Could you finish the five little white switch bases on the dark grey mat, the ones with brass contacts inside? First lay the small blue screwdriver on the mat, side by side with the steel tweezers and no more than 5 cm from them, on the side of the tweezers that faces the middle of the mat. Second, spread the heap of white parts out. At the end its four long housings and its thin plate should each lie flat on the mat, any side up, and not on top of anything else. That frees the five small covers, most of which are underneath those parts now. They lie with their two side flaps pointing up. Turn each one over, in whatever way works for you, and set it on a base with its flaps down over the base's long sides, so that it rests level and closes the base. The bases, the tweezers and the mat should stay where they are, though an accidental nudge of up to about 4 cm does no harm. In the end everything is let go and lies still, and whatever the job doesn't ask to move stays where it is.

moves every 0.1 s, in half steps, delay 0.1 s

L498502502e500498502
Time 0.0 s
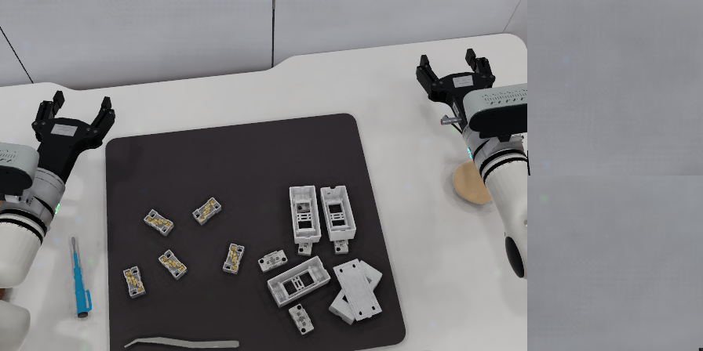C563 R568672385489523597599495513062e574612273 L439671366514521597599501485062e439612255

L487508505494498501500e496492509
L473516513489494502500e490484518
L457522517483490504500e486474528
L448526522479488504500e482464537
L441520526475486501500e484462535
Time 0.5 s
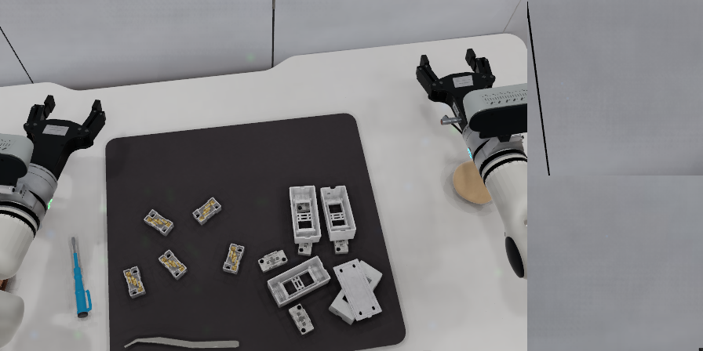C563 R568672385489523597599495513062e574612273 L433676368509531595599501490062e437607260

L438520521473486502500e483450541
L439514516469484502500e481432551
L445504509467482503500e482416555
L458492503465482499500e484406554
L475480495466482495500e490402547
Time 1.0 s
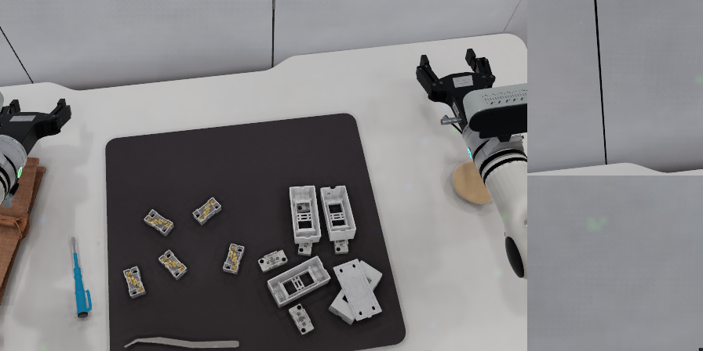C563 R568672385489523597599495513062e574612273 L419681371496556583600501504062e433592271

L492472482464486494500e494396540
L517462469465488492500e497388532
L536448459464492494500e501382523
L559442443464492488500e503380513
L574432432465500492500e506382501
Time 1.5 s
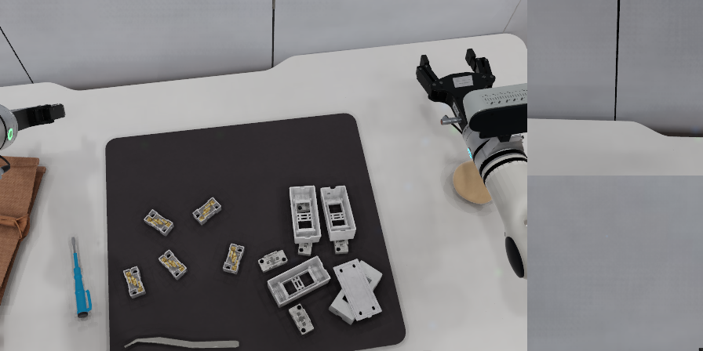C563 R568672385489523597599495513062e574612273 L422674362492581559599498516062e432566279

L585426420467502491500e508386491
L589422409469510493500e508390481
L587420400469512493500e507398475
L582420393470514496500e507408469
L572422395474516498500e504418464
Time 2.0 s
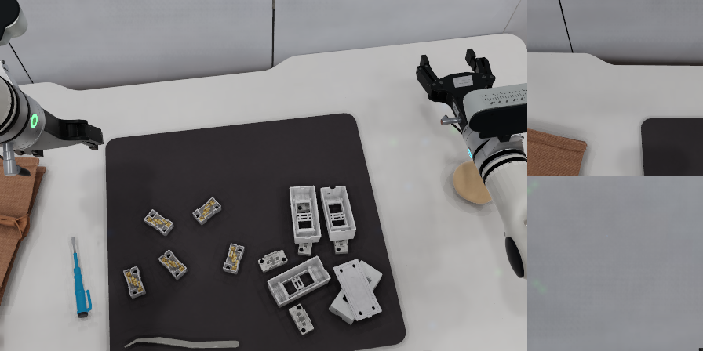C563 R568672385489523597599495513062e574612273 L443657338500595532599496512062e433539276

L559430396477518501500e502430462
L545438403481516504500e502440464
L535448415485514505500e501452465
L523458431489514504500e500462471
L513468450491512502500e499474477
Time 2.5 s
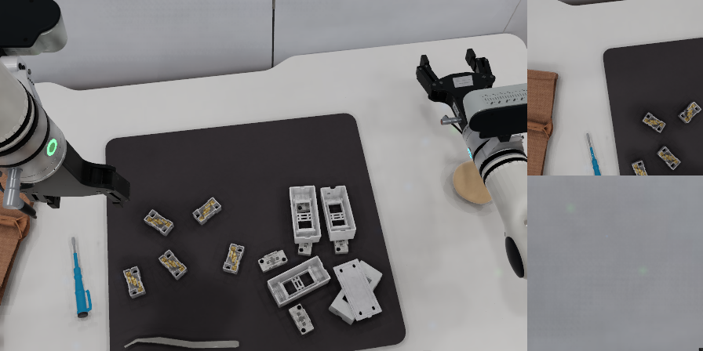C563 R568672385489523597599495513062e574612273 L455642313501599514600499499062e434524268

L506480471496506501500e499484487
L504492489e499494494
L503498497
hold
hold
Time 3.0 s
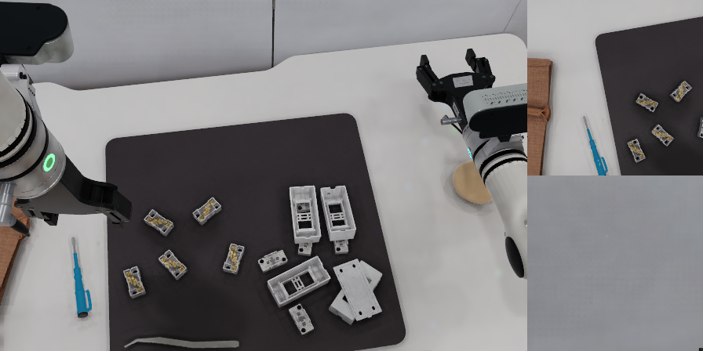C563 R568672385489523597599495513062e574612273 L457639308501599511600500495062e433521265

hold
L497504497498500502500e498504502
L488516489495498503500e490512506
L476532478493494503500e479524510
L466548468493492505500e471534512
L462558459491492504500e463544512
L463562455491492504500e457552511
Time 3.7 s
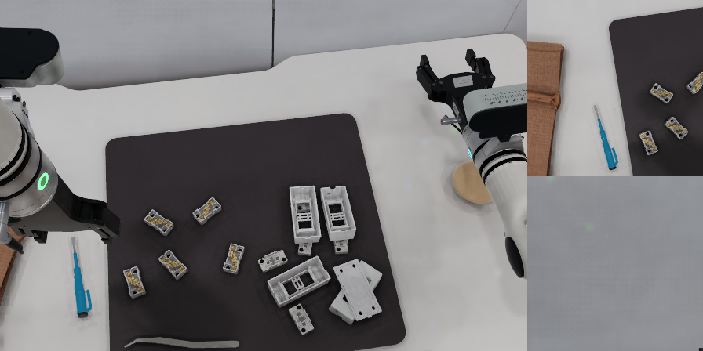C563 R568672385489523597599495513062e574612273 L452645304498600508600502499062e429526267

L462564457493488503500e451560508
L465566462496486501500e448564503
L469562465498484500500e447566497
L476556470500484498500e449562489
L480548477503484497500e454558486
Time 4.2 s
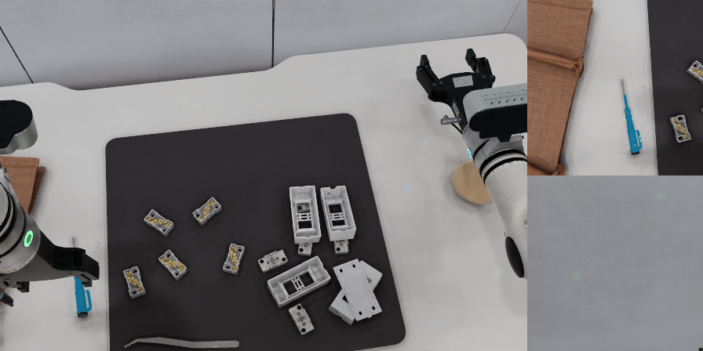C563 R568672385489523597599495513062e574612273 L444660297496600506599504511062e417540268

L485540484505486497500e459552483
L488532489505486497500e467544483
L493524492505488497500e475534484
L495516495502494498500e486520491
L499508496e493510496
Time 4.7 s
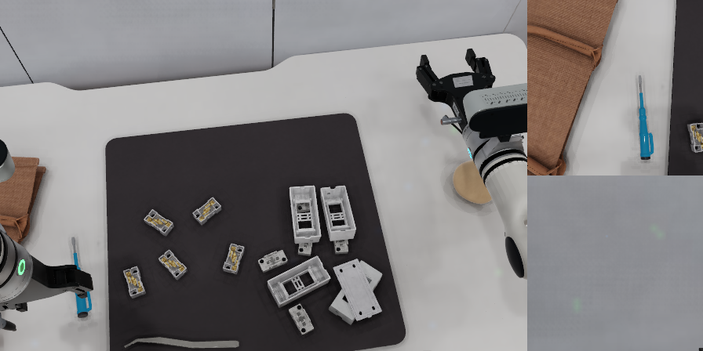C563 R568672385489523597599495513062e574612273 L441668295497599510597500523062e409550264

hold
hold
hold
hold
L496518511500498500468
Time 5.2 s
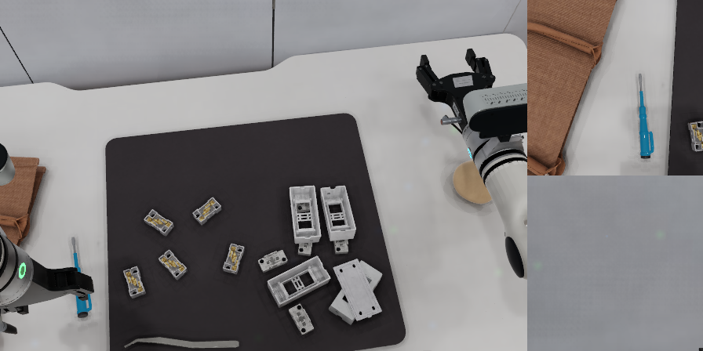C563 R568672385489523597599495513062e574612273 L441668295498599510597500523062e409552264

L493536523500496500468
L494548529500496500479
L496546528500498500495
L497540524
L498532520498496498500
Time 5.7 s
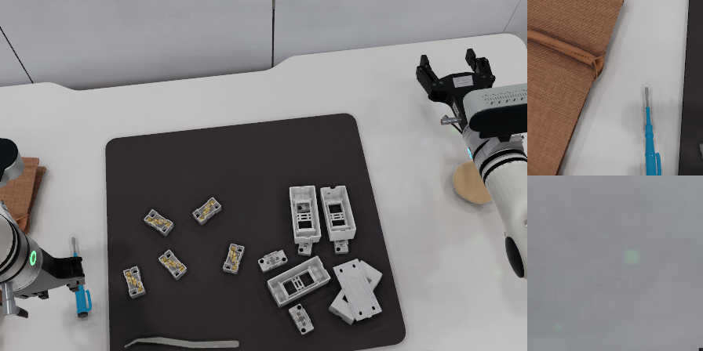C563 R568672385489523597599495513062e574612273 L439677301497599511597501525031e410559266

L499524512
L500518510
L500516508
L500514508
L500514508
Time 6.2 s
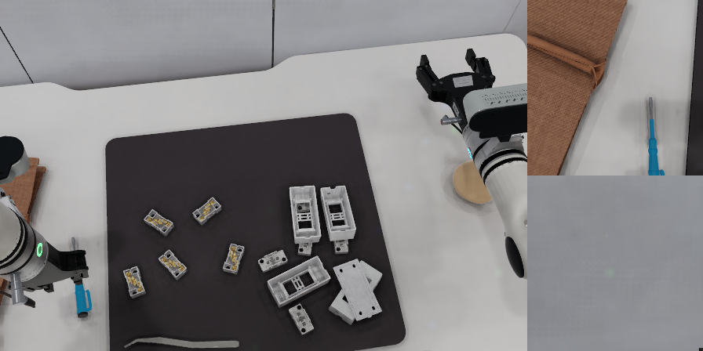C563 R568672385489523597599495513062e574612273 L438682305497599510597500526030e412564268

L500514508
L500514508500498500500
L501512506
L502506502
hold
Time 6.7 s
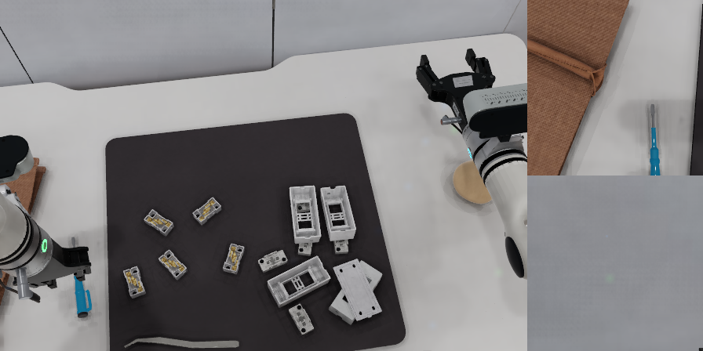C563 R568672385489523597599495513062e574612273 L438685307497599510596500527030e413567269

hold
hold
L502516500
L499532504
L499540504
L499538504
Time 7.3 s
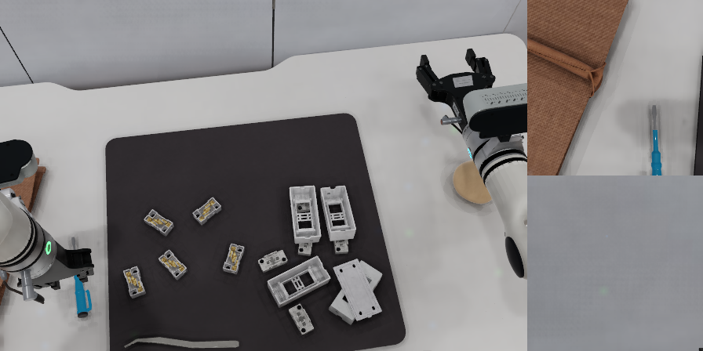C563 R568672385489523597599495513062e574612273 L438689307497599510596500527030e414570269

L502532502
L500524502
L500518502
L500516502
L500516500
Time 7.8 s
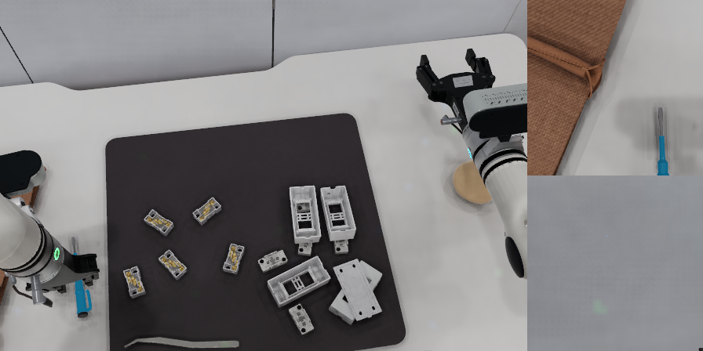C563 R568672385489523597599495513062e574612273 L438696308497599510596500527030e416575270

L500516500
L500512500
L502510500
L500510500
L500506500
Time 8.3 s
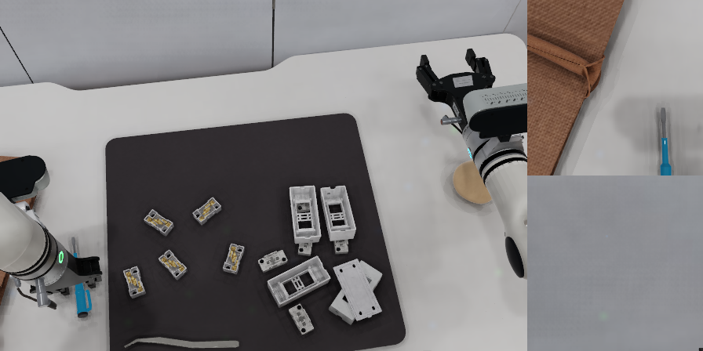C563 R568672385489523597599495513062e574612273 L438698308497599510596500527030e417578270

L498506500
L498502500
hold
L496496499
L496496499
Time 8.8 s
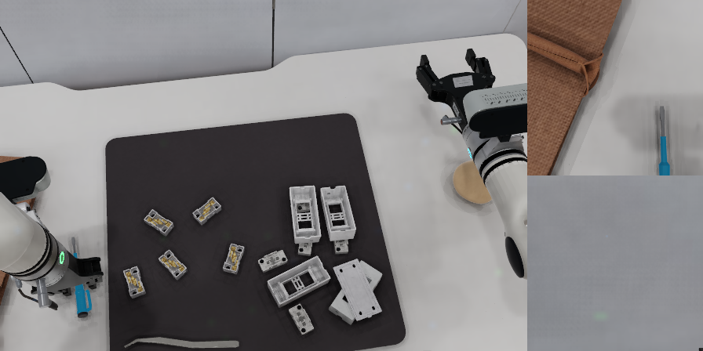C563 R568672385489523597599495513062e574612273 L438699308498599510596500527029e417578270

hold
hold
hold
L500496500500498500494
L500492500500498500494
L500494502500500500489
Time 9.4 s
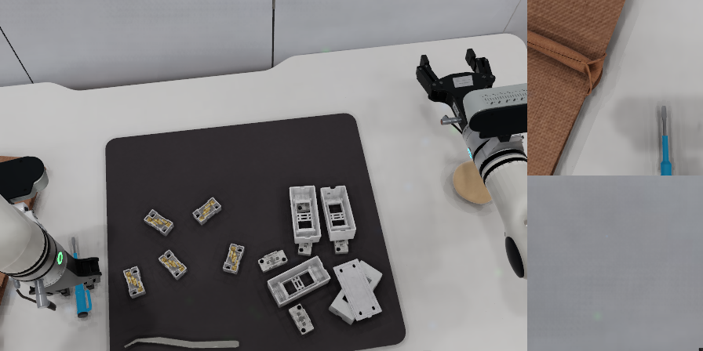C563 R568672385489523597599495513062e574612273 L438698308497599510596500528026e417577269

L500498502500500500492
L502502500500500500489
L502502500500500500493
L502502500500500500485
L500500500500498500488
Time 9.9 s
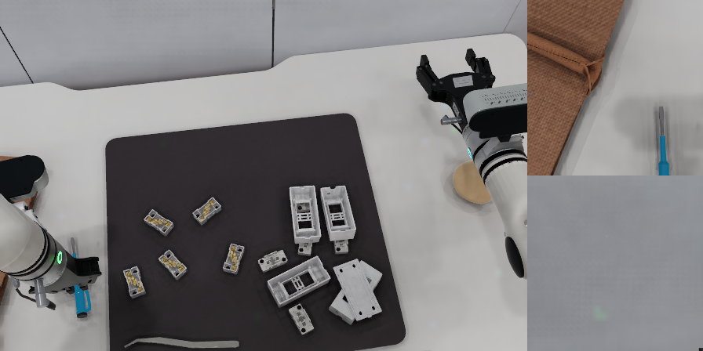C563 R568672385489523597599495513062e574612273 L438698308497599510596500527012e417577270

L500500500500498500489
L500500500500500500489
L500500500500500500489
L502486500
L504472499500496500490
L513466499500486500490
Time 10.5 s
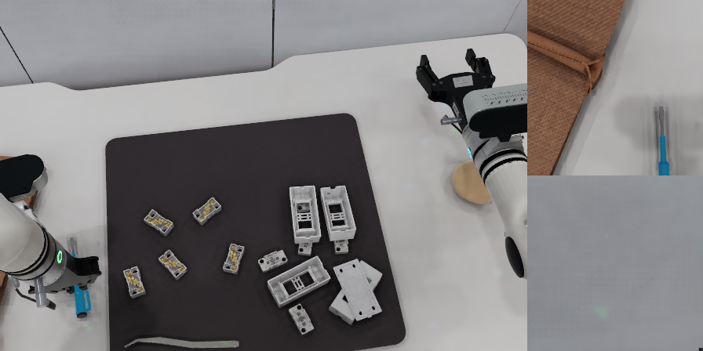C563 R568672385489523597599495513062e574612273 L438696307497599510596500529011e417576270

L521468498502478500490
L532480495502472500490
L537492492500468500490
L541498488498466500490
L543498489500464500490
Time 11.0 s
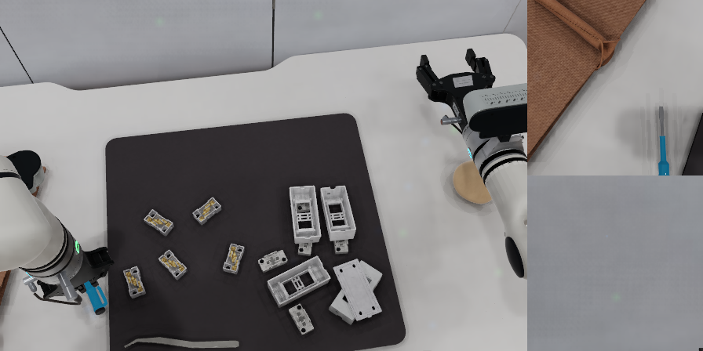C563 R568672385489523597599495513062e574612273 L444691306494599509585500553011e419572272

L545498489500466500490
L546498487500466500490
L546496487500464498490
L546498485498466498490
L544498485498466500490
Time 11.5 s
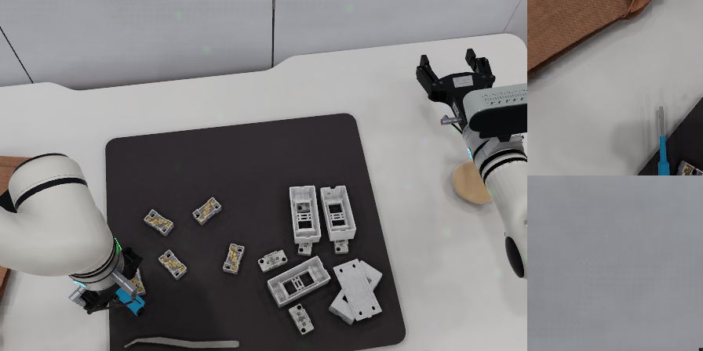C563 R568672385489523597599495513062e574612273 L454690303492599507561500579011e426574276

L546498485500464500490
L546498485500464500490
L546498485500464500490
L546498485500462500490
L548498484498464500490
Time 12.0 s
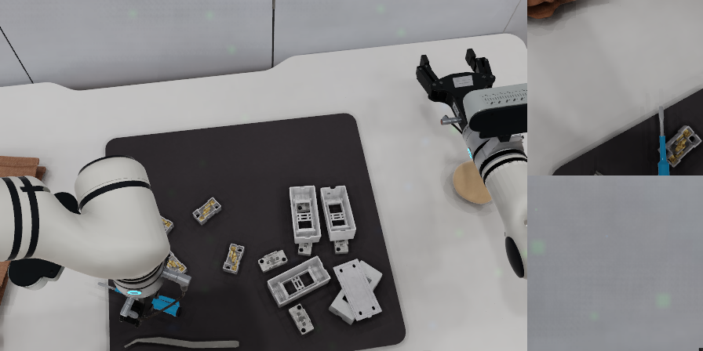C563 R568672385489523597599495513062e574612273 L465690300490599504530500595011e434577279

L548498484498464500490
L548498484500464500490
L542508485500470500490
L535516487500476500490
L521526490498486500490
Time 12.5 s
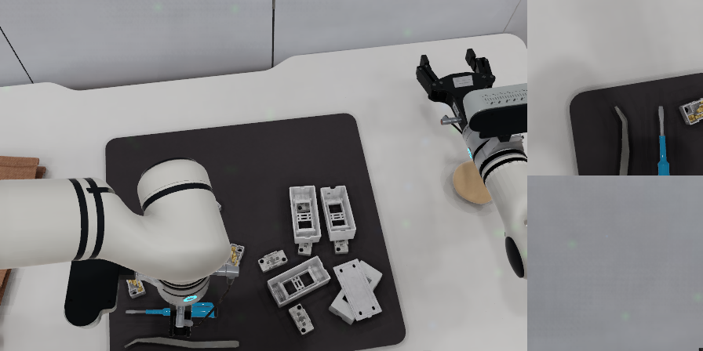C563 R568672385489523597599495513062e574612273 L476691296489599500499500600011e443580280

L511532494498494498490
L505526497
L503518497
L502508500500500500514
L500504500500500500511
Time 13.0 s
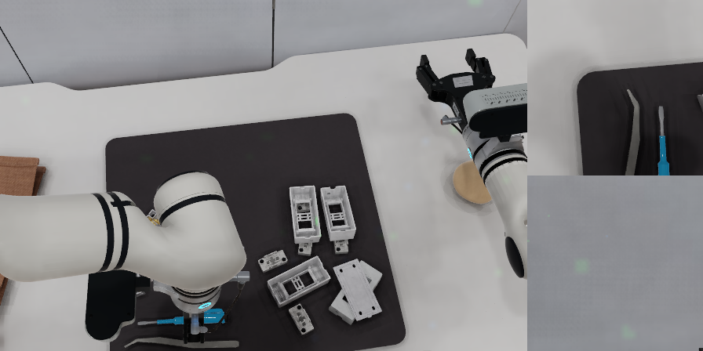C563 R568672385489523597599495513062e574612273 L478696295490599499494500600012e446584279

L500502500500500500509
hold
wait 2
L500492500
L500486498
L502480500
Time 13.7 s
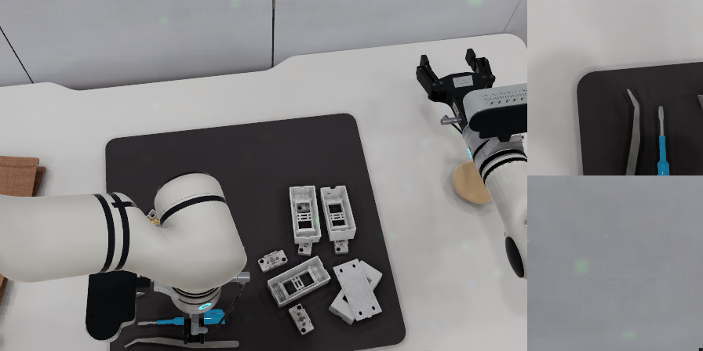C563 R568672385489523597599495513062e574612273 L478696295490599499495500600021e446584279

L504480501
L500474500500502500500
L496468499500504500500
L489464502502514500500
L485464505502522500500
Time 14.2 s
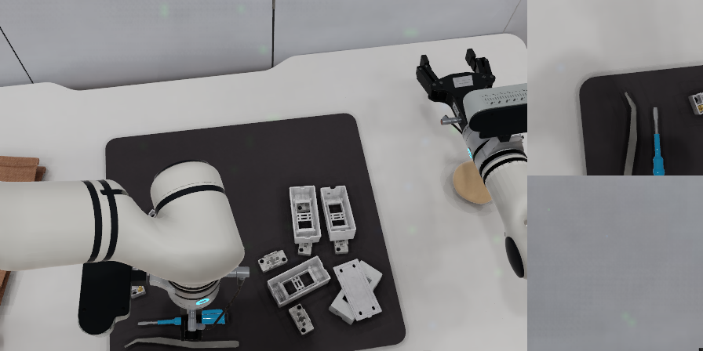C563 R568672385489523597599495513062e574612273 L478690295490599500498500600021e444580280

L476470507502530502500
L472476508502534502500
L472480506502536502500
L474480507504536501500
L474480505504536501500
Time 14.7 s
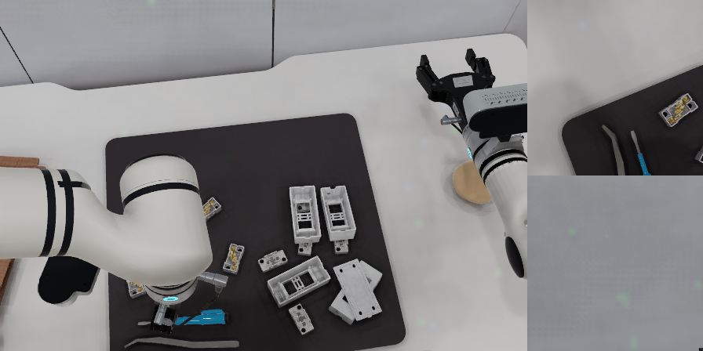C563 R568672385489523597599495513062e574612273 L472683297489599504527499596021e438574281

L475480503502536502500
L476480505502536502500
L478480506502536500500
L478480506502534500500
L477480503502534502500
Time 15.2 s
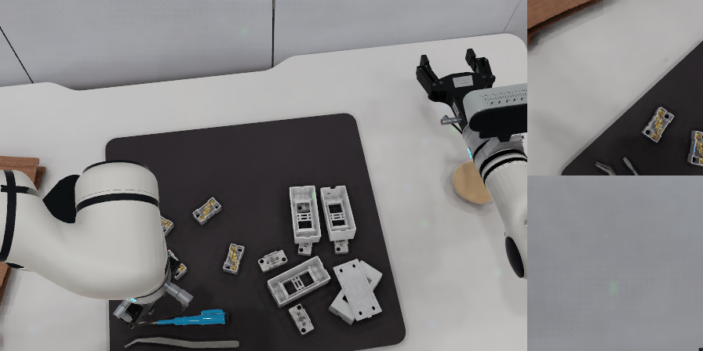C563 R568672385489523597599495513062e574612273 L467678298490599510558498581021e432567280

L479480502503536503500
L481480502504536501500
L484480501502536500500
L481480502502534500500
L484480501502534500500
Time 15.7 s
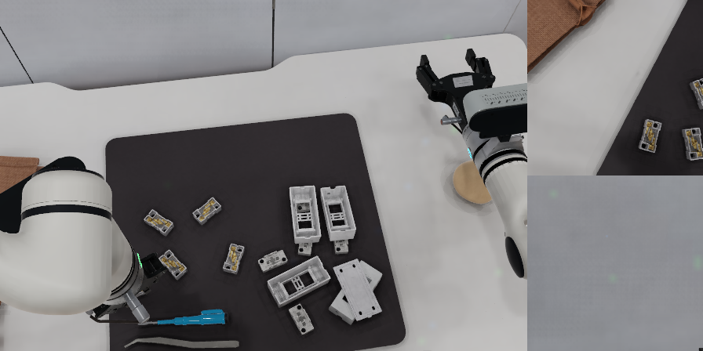C563 R568672385489523597599495513062e574612273 L462674298493599515582497557021e426561277

L482480500502534502500
L484480499502534502500
L486478499502534500500
L486478497502536500500
L484480497502534500500
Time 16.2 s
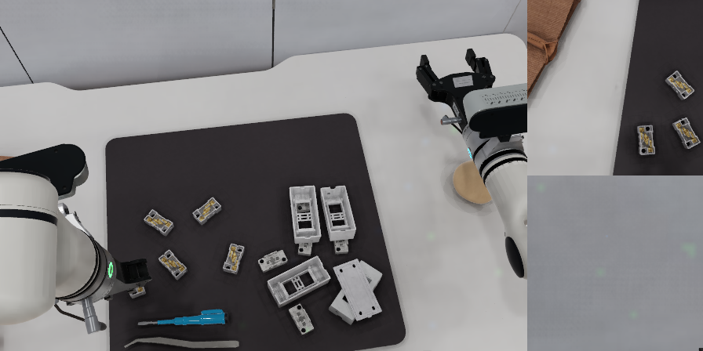C563 R568672385489523597599495513062e574612273 L459669298497598518596498527021e420555274

L485480495502534500500
L485480493502534500500
L486480491502534502500
L488480491502534502500
L490480492502534500500
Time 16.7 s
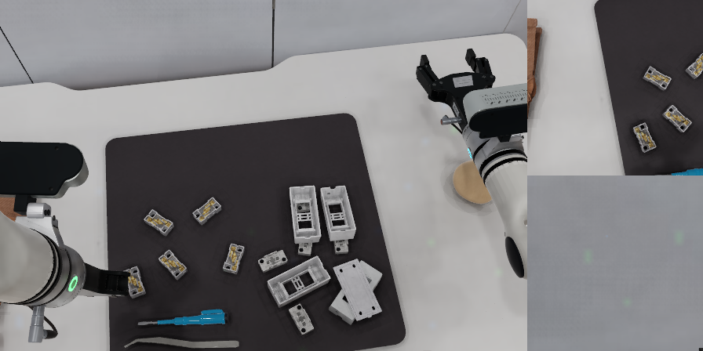C563 R568672385489523597599495513062e574612273 L456664297502598519600499493021e415548268

L488480491502532500500
L488484491502524500500
L491488492500518500500
L497494495500508500500
hold
